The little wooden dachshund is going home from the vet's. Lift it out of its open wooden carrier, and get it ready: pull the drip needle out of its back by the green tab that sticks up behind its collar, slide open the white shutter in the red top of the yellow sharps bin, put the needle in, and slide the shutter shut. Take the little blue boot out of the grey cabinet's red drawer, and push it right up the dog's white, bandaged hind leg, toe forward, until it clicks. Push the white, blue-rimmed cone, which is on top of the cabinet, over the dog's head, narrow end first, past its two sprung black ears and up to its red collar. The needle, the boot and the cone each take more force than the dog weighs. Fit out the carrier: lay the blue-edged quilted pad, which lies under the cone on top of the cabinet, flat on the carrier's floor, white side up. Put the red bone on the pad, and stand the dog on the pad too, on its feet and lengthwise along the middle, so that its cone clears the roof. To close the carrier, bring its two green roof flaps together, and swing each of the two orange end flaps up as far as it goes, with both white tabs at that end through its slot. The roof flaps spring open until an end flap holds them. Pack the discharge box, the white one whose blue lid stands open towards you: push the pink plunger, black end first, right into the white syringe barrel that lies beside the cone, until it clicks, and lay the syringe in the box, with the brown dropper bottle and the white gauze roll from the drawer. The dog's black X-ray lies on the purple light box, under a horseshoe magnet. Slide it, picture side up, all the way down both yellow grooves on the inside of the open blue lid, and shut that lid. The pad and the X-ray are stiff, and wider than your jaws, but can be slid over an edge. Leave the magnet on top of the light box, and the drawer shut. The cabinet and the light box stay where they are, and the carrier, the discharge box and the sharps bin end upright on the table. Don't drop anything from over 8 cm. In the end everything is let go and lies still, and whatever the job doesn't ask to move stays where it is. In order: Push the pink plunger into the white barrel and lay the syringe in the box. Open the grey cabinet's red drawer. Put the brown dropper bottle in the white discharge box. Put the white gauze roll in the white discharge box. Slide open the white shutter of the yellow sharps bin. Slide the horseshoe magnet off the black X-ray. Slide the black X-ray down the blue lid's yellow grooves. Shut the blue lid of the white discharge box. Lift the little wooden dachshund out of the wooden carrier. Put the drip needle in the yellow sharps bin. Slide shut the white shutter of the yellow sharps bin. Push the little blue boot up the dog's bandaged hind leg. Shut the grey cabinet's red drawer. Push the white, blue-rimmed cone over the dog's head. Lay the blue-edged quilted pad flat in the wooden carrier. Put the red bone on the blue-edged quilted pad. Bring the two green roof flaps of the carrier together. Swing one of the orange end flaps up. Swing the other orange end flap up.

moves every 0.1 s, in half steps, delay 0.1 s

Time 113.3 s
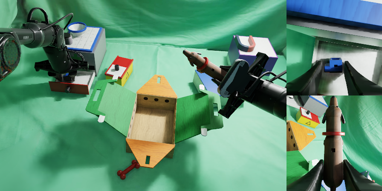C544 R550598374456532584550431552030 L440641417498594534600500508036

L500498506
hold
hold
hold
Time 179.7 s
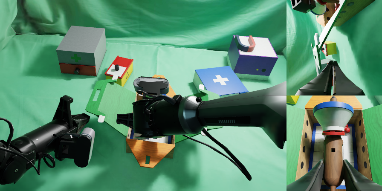C544 R509629358507580559599501487030 L468622356546537581482593468000

R498516496
R498514496
R500518496
R500518496
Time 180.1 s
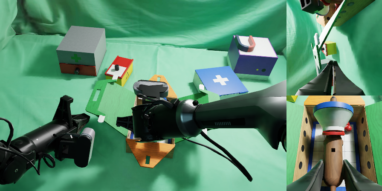C544 R509631358506580560599501487030 L468622356546537581482593468000

R500514494
R500510496498498502515
R500508496498498502515
R500508494498498502513
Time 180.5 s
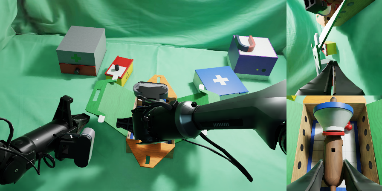C544 R509632358506580560599502488043 L468622356546537581482593468000

R502508494
R502506496
R500504498
hold
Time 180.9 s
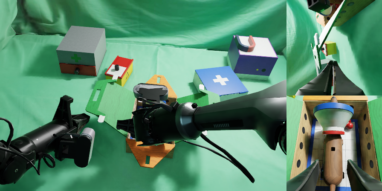C544 R509633358505580559599502489043 L468622356546537581482593468000

hold
hold
hold
R499478486500500500509
R498456474500500500509
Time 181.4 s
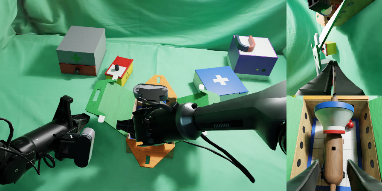C544 R509633357505580559599503489048 L468622356546537581482593468000

R502424472498500500506
R510404477
R550408494479502508500
R585420505463500517500
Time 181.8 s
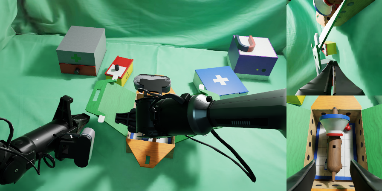C544 R509619354502582558599505490053 L468622356546537581482593468000

R618438517460500529500
R628450520465498541500
R624462520480498548500
R616464523492498553500
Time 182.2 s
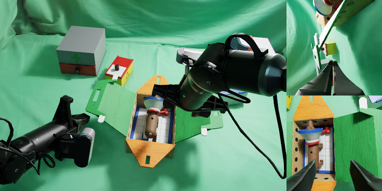C544 R532610357487591539596521483053 L468622356546537581482593468000

R605472528506500552500
R595480532516502549500
R567508539522502542500
R546530542523500534500
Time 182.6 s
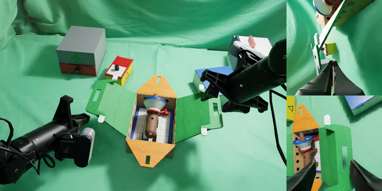C544 R549608361463583542587547482053 L468622356546537581482593468000

R517546541520498524500
R499556538513494515500
R494538527507496507500
R497520516
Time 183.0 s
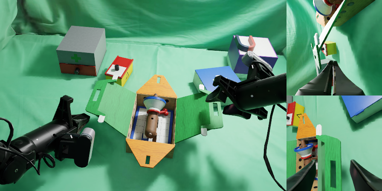C544 R550616365453575546581558490053 L468622356546537581482593468000

R501504510
R503502508
R503504508
R503504508
